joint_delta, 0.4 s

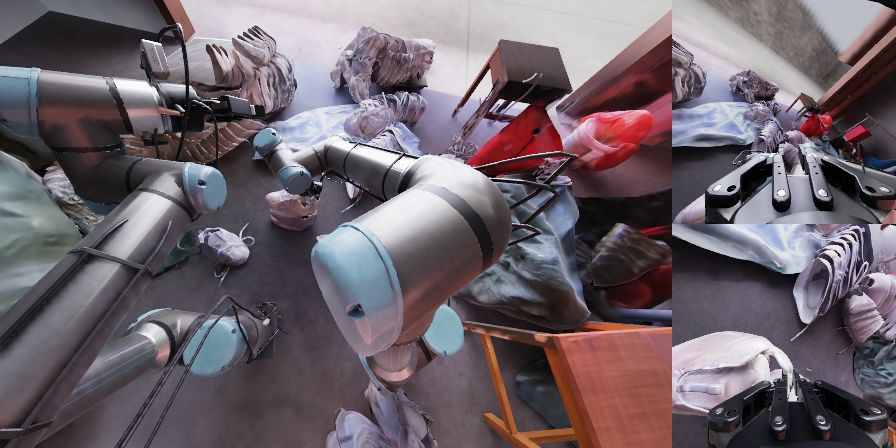R joints 117 -62 98 -113 -108 -143, 472 34 245, -5 -36 -93, -13 -92 37, 12. L joints 79 -104 121 -159 -129 -194, 482 142 622, 48 -74 -47, -48 -67 57, 27. Camera 84 2 953, 35 -6 -93, -7 -100 3

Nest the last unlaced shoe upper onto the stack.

R513492514471485511488 L500500500500500500499
